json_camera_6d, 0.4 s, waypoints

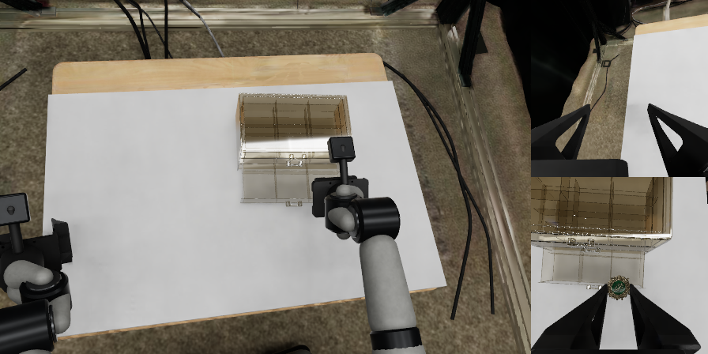R 122 23 863, -15 -16 98, 99 -6 14, 34. L -400 87 714, -44 -41 80, 89 -13 43, 89. Base. Camera 873, 13 -35 -93
{"right": {"position": [0.122, 0.023, 0.863], "rotation": [-0.035, -0.985, -0.167, 0.988, -0.060, 0.144], "gripper": 0.034}, "left": {"position": [-0.400, 0.087, 0.714], "rotation": [0.070, -0.904, -0.422, 0.893, -0.132, 0.430], "gripper": 0.089}, "base": [0.000, 0.000, 0.000]}

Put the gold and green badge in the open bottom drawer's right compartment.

{"right": {"position": [0.132, 0.001, 0.887], "rotation": [0.015, -0.986, -0.168, 0.990, -0.009, 0.138], "gripper": 0.024}, "left": {"position": [-0.400, 0.087, 0.714], "rotation": [0.070, -0.904, -0.422, 0.893, -0.132, 0.430], "gripper": 0.089}, "base": [0.000, 0.000, 0.000]}
